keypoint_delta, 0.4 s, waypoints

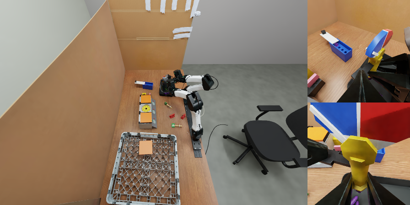R 122 906 963, -91 42 0, 0 0 100, 23. L 103 860 912, -37 38 85, 90 -11 43, 0. Camera 1060, 0 79 61, 100 0 0

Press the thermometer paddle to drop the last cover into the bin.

R499496501499498521499499474 L502518500504514495504514495
